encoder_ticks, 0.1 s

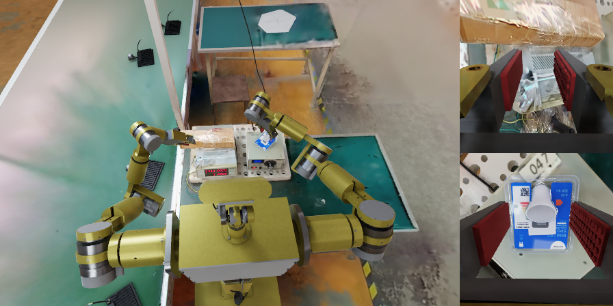R joints -30 102 -145 64 27 -109 -78, 591 -210 232, 20 -17 -96, -75 -66 -4, 53. L joints -126 -97 121 -115 -22 114 -46, 533 174 288, 38 -40 -83, -14 -92 38, 28. Camera -192 18 1323, 53 -2 -85, -7 -100 -2
1703,3204,396,2774,2356,807,1159,53,610,940,3430,737,1795,3350,1525,28

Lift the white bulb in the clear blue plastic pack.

1686,3192,384,2765,2360,836,1155,54,602,938,3434,744,1794,3353,1525,30
